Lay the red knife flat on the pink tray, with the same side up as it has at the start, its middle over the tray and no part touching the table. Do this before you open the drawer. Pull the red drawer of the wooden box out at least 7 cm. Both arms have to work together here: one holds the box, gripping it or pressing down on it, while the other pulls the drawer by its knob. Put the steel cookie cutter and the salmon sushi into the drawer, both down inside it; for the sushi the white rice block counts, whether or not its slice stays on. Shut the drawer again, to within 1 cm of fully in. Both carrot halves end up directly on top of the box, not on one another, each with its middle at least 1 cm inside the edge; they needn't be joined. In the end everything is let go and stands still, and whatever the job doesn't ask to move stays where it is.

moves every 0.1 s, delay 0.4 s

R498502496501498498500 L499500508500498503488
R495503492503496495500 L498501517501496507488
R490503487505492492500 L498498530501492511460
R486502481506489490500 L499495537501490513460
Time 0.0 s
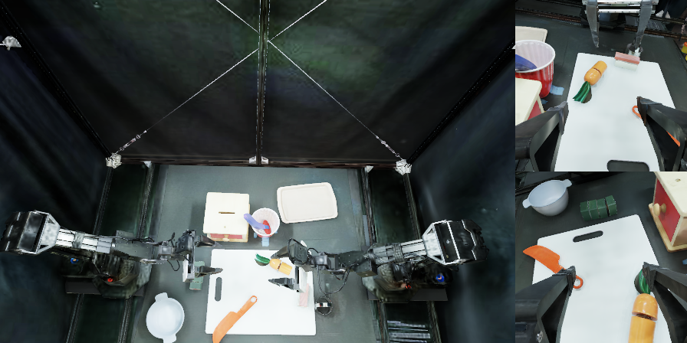C564 R510774294411545502512520597068 L473767302594533501506486401069

R484502479507487489490 L498494541500489515460
R484502478507487489490 L497494543500489515479
R487499483506490492493 L499493535500491511493
R487500483506490492491 L499495536500491511496
R486501482507488491492 L498496539499490513500
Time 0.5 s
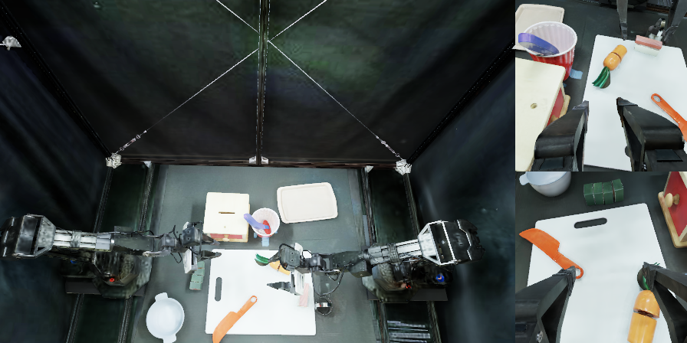C564 R507778290418557496504512599064 L471770313586551510518490402012

R488499484505490493500 L498495534499491511500
R487499483505490493494 L498495535498491511500
R486501482505489492494 L498495539497490513500
R488499484504490493500 L499494535498491510500
R488500484505489492500 L498495535497492511500
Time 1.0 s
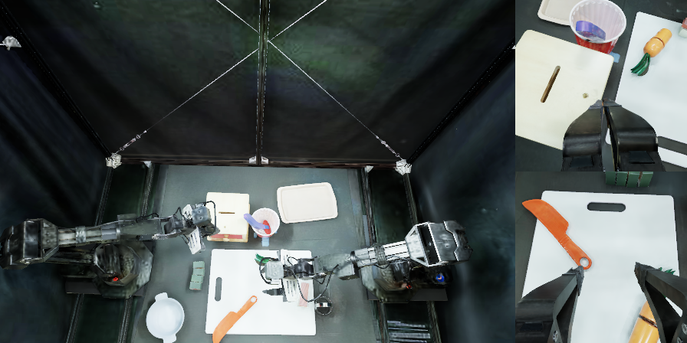C564 R504782284430571490488503599051 L469771329570568521533495406000

R486500483505488491500 L497496538496491513500
R488499485504490493500 L498494533497492510500
R488499484505489493500 L498495529498493508500
R487501483506486491500 L499497528497494508500
R485502481507484489500 L499496521498495505500
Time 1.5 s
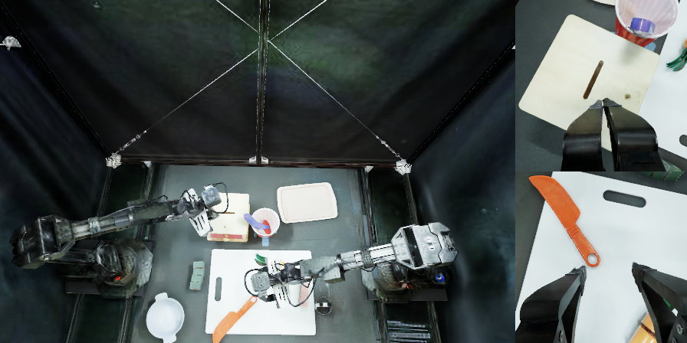C564 R500785278444581486474499596046 L467772343552582524544498410000

R485502482506484489500 L501493513
R489498487504489494500 L502491506
R491497487503490494500 L503491504
R490496488504489494500 L503491504501499497500
R491497487504489494500 L503491504
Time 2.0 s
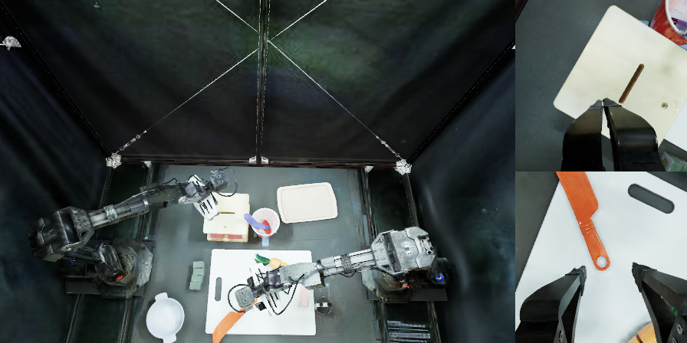C564 R496790273462591484454497589046 L465774351539589524551501414000

R491495488503490495500 L503491504
R492495489503491496500 L503491504
R492495490503491496500 L502491504
R493494491502492497500 L502491504
R494493491502491496500 L502491504
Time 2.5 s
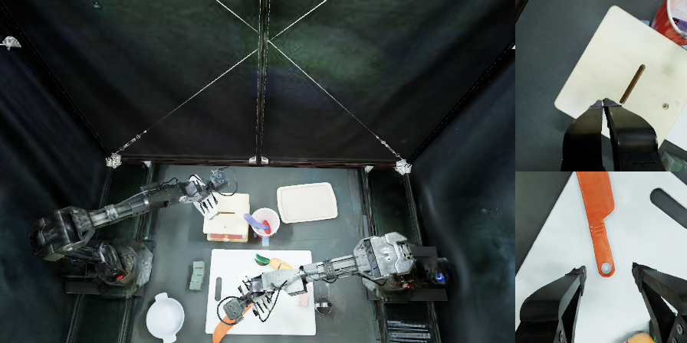C564 R494793270476596485442499581046 L465774351539589524551501414000

R494493491502491495500 L502491504
R495491493501494498500 L502491504
R496489494500497501500 L502493503
R496487495500498503500 L502493503
R496488494500498503500 L502493503
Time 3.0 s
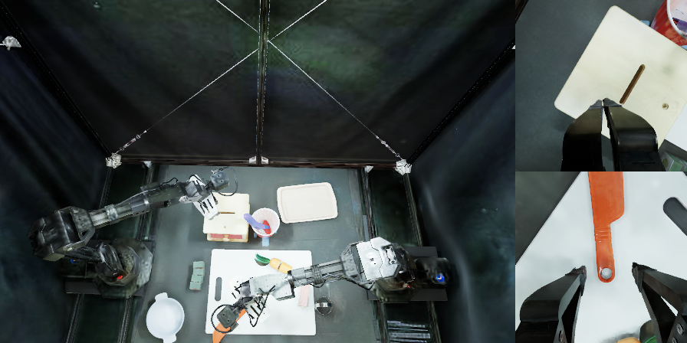C564 R492796269488598487432502574046 L466773351539589524551500414000

R496488494499499503500 L501494502
R495488494499499503500 L501495502
R496488494 L501494502
R496488494 L501495501
R497488494 L501495502
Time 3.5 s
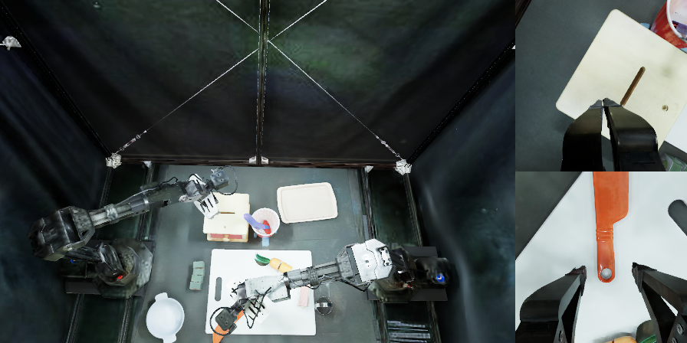C564 R492796268490599487431502572046 L466773352540588524551500414000

R496488494 L501495502
R497489495 L501495501
R497488494 L501495501
R496487494 L501495501
R497488494 L501495501
R496498493498498504500 L501495502
R494507491498497505500 L501495501
R495515491498498504500 L501497501
R497517491498498502500 L500497501
R498515491 L500498501
R498514492 L500498501
R499510492 L500498501
R499507493 L500498501
R500502493500499501460 L500498501
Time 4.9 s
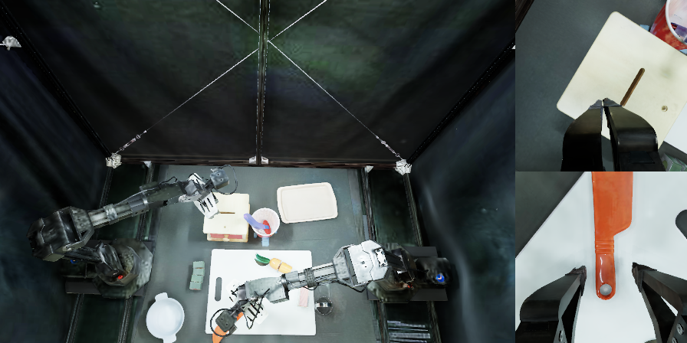C564 R490805267487598486430501571046 L466772352540588524551500414000

R501501495500499500460 L500498501
R504500494500499499468 L500498501
R505501493499499499480 L500498501
R505501493499499499480
R504500493499499499480
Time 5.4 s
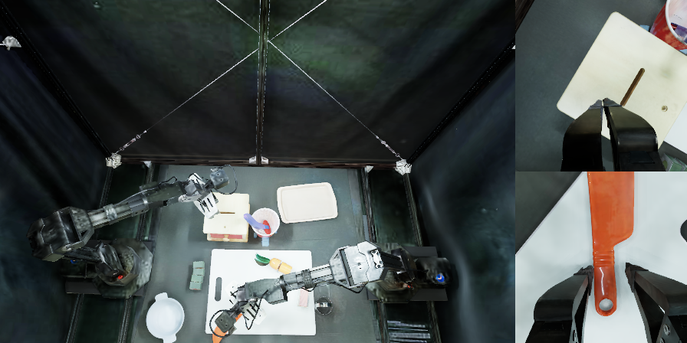C564 R489808267484598486430499571021 L466772352540588524551500414000

R509494499500500498490
R513487505500501496490
R518480512500501497490
R520474518500502498490
R511475514
R502477508499501503490
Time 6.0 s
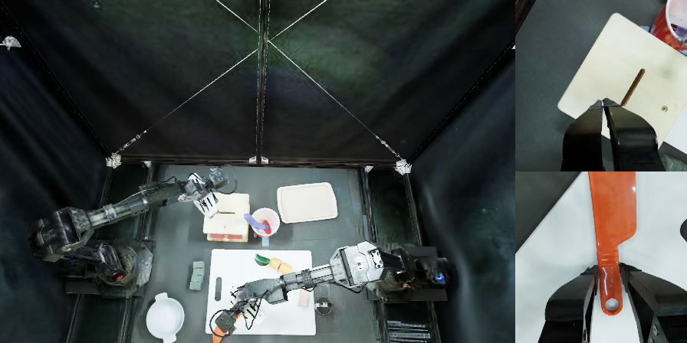C564 R490808267486598486429501571021 L466772352541588525551500414000

R497481501500500504490
R497482499500500504490
R496483499499500504490
R496482497499500504490
R496482497499500504490
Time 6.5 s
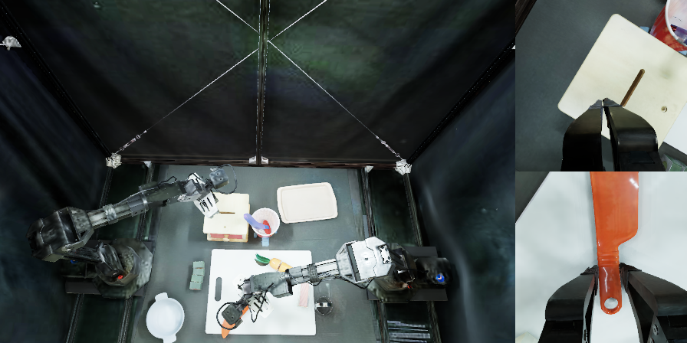C564 R496806272491599487431504572021 L466771352541588525551500414000

R496482497499500504490
R496483497499500504490
R496483497499500504490
R497483497499500503490
R497482497499500503490
R497483497499500503490
R496482497499500504490
R495482497499500504490
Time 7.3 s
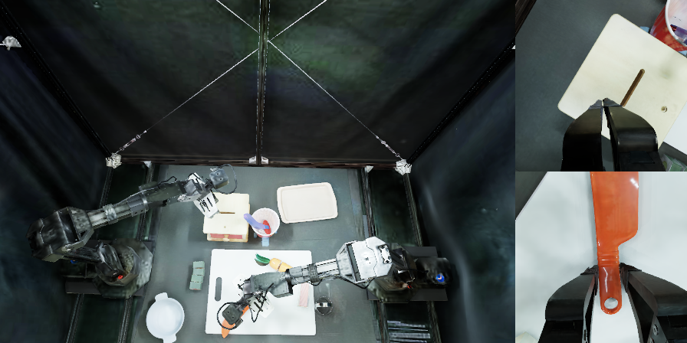C564 R496806272491599487431503572021 L466771352541588525551500414000

R499474501499501504490
R502466505499501503490
R511456515499502503490
R520453523499503502490
R524457527499503503490
R526463527499503503490
R526468525499502502490
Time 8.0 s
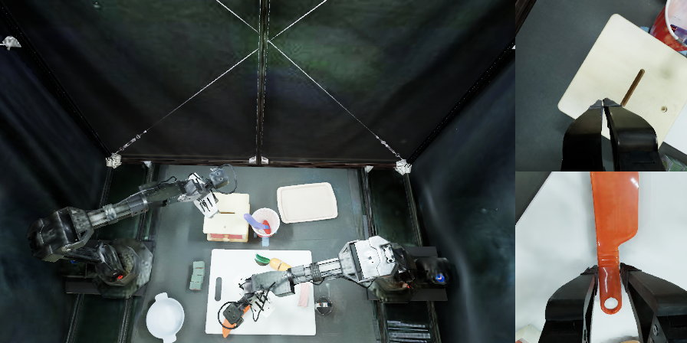C564 R499801274491599487431504573021 L466771352541588525551500414000

R527473525
R528477527499502502490
R528479527499502502490
R528482529499502502490
R528485530499502502490
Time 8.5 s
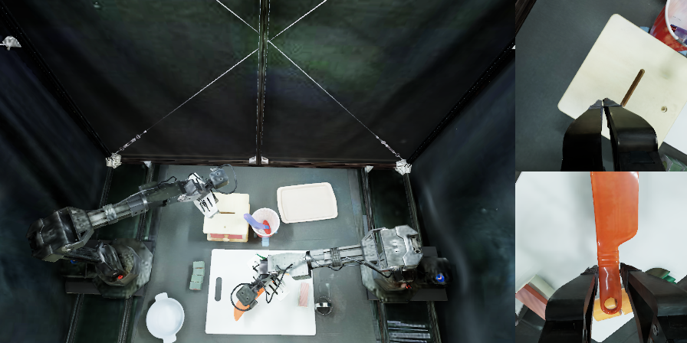C564 R510790286491599487434504575021 L466771352541588525551500414000

R528486530499502502490
R527489531499502502490
R527491531500502502490
R527493532500503502490
R516493520499502502490
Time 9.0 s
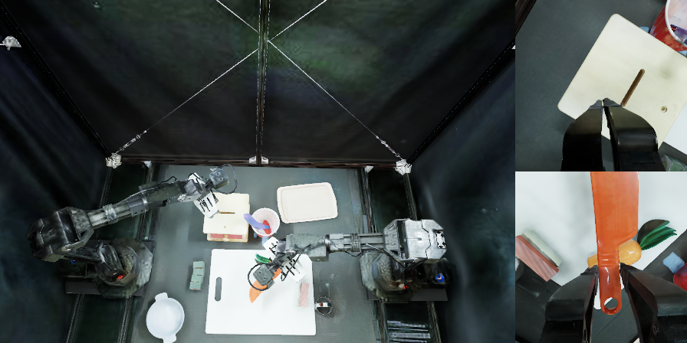C564 R523786299491599486436505576021 L466771352541588525551500414000

R516495521499502502490
R518497524
R523498531500503501490
R515496523500503502490
R514498522500502502490
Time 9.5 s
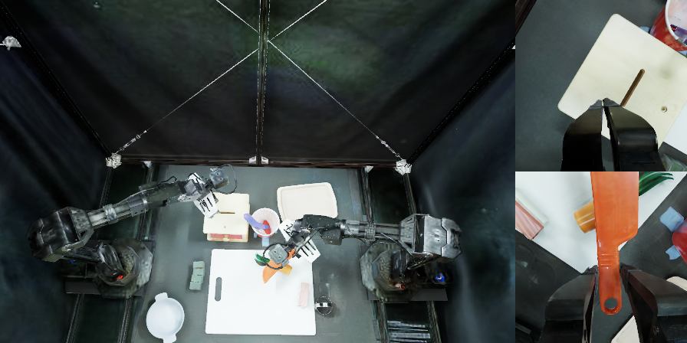C564 R533785310491599486437505578021 L466771352541588525551500414000

R516500525500501502490
R520502533500503501490
R513499524500503502490
R512501523500503502490
R513503526499502501490
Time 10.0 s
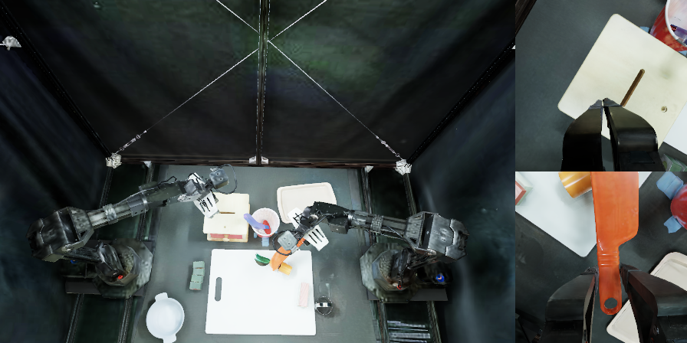C564 R541787322490599486439505579021 L466771352541588525551500414000

R517506534499504501490
R512505524499504501490
R510506523500503501490
R511509526499502500490
R514511535499504500490
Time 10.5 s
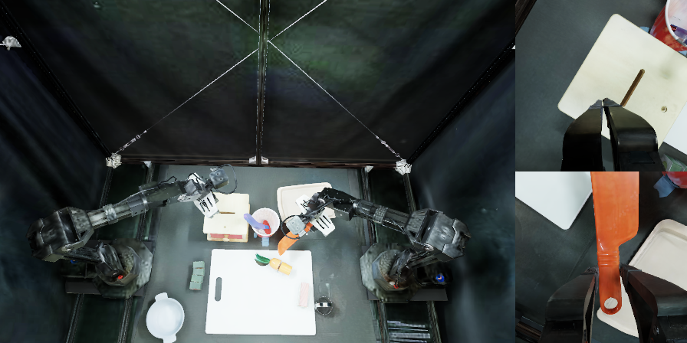C564 R548789335489598486442505581021 L466771352541588525551500414000

R509506526500504501490
R505506526500503502490
R504509529500503502490
R507512537500505502490
R505506528501504502490
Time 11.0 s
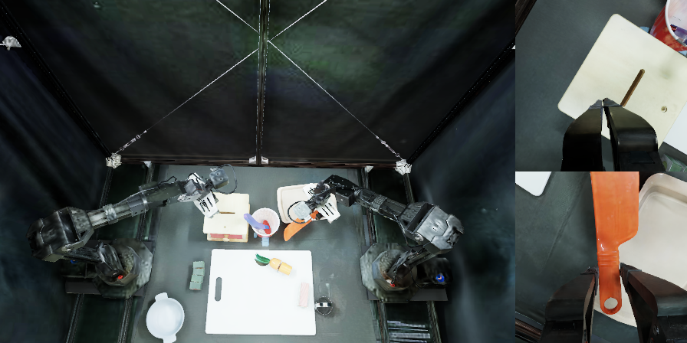C564 R554794347489598485447507584021 L466771352541588525551500414000

R502506524501503501490
R500507523501503501490
R501507523501503502490
R502505522501503502490
R500503518500503502490
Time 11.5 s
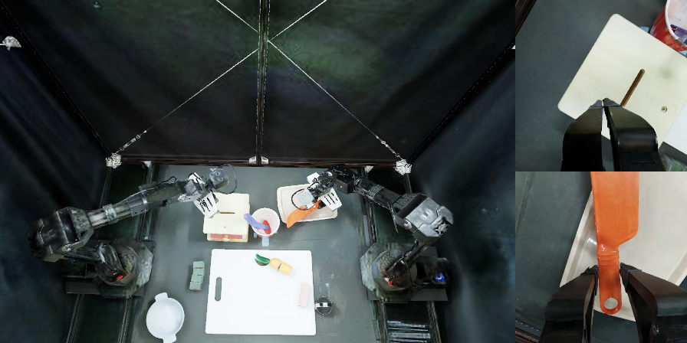C564 R557800357488598485450506586021 L466771352541588525551500414000

R498502514
R498501512501502501490
R498501510501503501490
R498501510501503502490
R498501510501503502490
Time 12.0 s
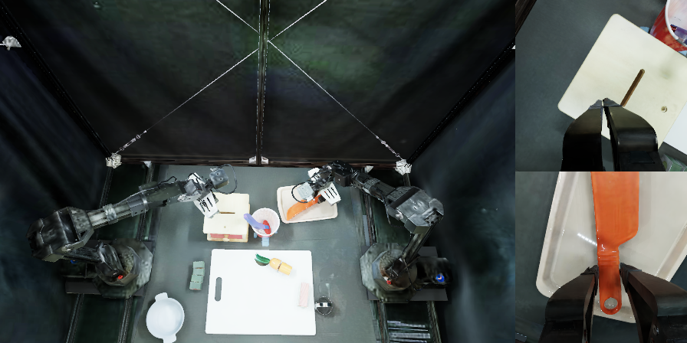C564 R559805364487598485453507588021 L466771352541588525551500414000

R498500510501503502490
R497498508
R497496506
R497495505
R497495504
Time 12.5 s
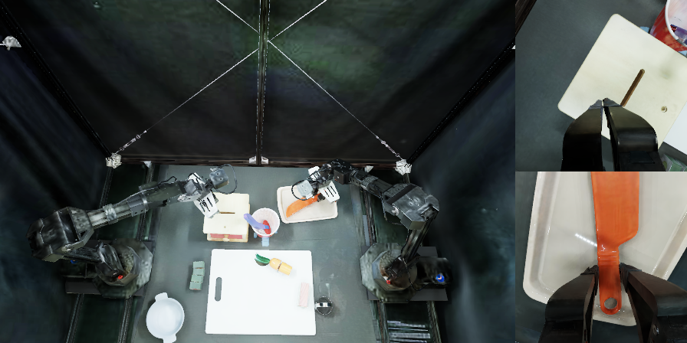C564 R559807367486598486456507590021 L466771352541588525551500414000

R497495504
R497494504
R498495503
R499496502
R499496502
R499496502
R499497501
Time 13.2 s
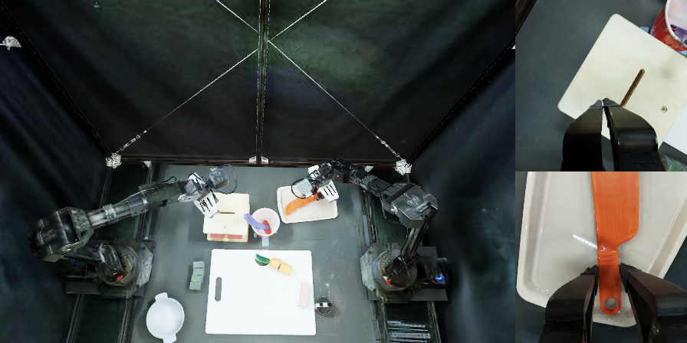C564 R559808368485598486457506590021 L466771352541588525551500414000

R499497501
R499497501
R499497501
R499496501
R499497500
R499497500
R499497501
R499497501
R499496501500500500514
R499497501500500500514
R499497501500500500512
hold
R500498500
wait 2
R496490496503498500500 L501508500
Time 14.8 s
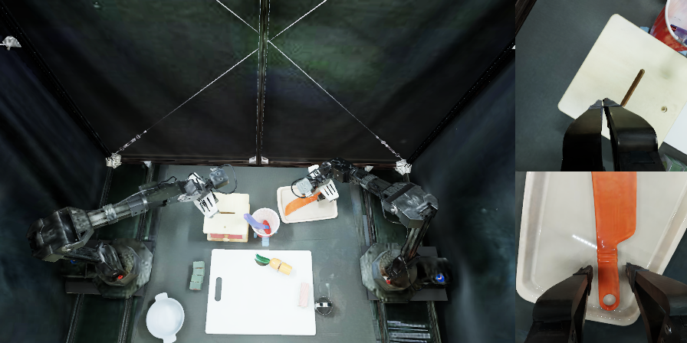C564 R558807368485598486457506590033 L466771352541588525551500414000

R493481492505496499500 L501517501501500500500
R486471485508493499505 L499524500
R481467477509491498505 L498526498500500502500
R482471478508491498500 L497522498
R482472477508491498505 L497518497
R482471476508491498500 L497516497
R480469475509490498500 L497515496
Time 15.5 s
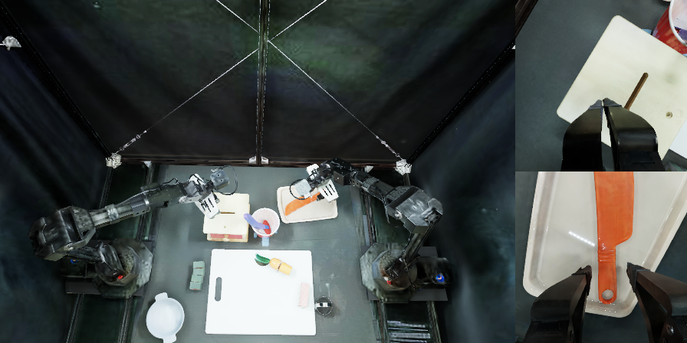C564 R555800366487599493452500588037 L467775353542587526551501414000

R485479481506492499500 L497513496
R483478482507493499500 L497512496
R480474482508493499500 L497513496
R474470476510490499500 L497514496
R480477482507492500500 L497512496
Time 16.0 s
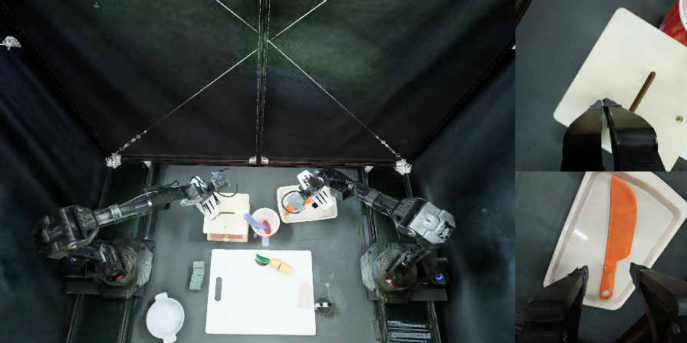C564 R547790356491600502441493580042 L467779354542587527552501414000

R480479482507492500508 L497510496
R478477481508492500508 L497508496
R472473475510491500505 L497508497
R479479480507493500500 L498507497
R479481480507493500500 L498506497
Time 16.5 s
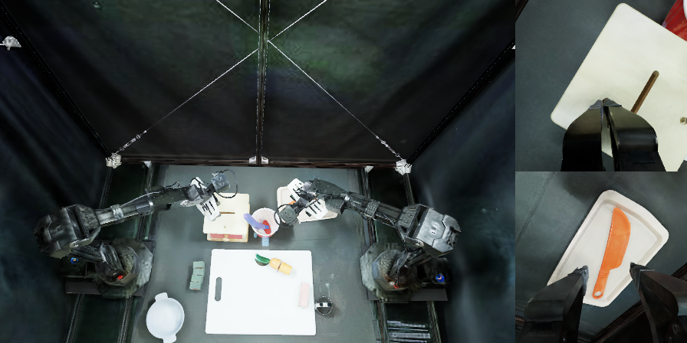C564 R540782350494599511434487574045 L467781354542587527552501414000

R476481480508492499500 L498506498
R470480474509490499500 L497506497
R478487479507492499500 L497506497
R477490481507493499505 L497506497
R473490480508493499505 L497506497
